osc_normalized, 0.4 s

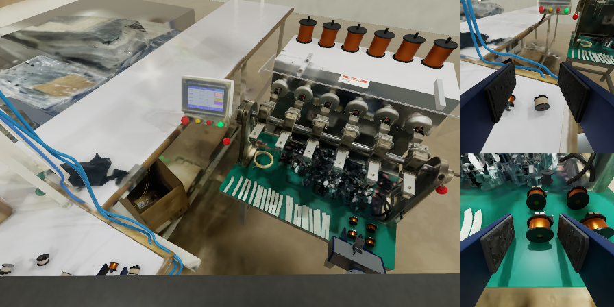R 415 -437 25, 77 -40 -50, -47 -88 -1, 48. L 255 314 217, 93 -13 -34, -13 -99 0, 47. Base. Camera 119 -2 849, 65 1 -76, 0 -100 -2

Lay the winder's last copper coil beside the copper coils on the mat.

[-0.172, 0.090, 0.323, -0.004, -0.004, 0.003, -0.09, 0.000, 0.000, 0.000, 0.000, 0.000, 0.000, -0.10, 0.000, 0.000, 0.000]
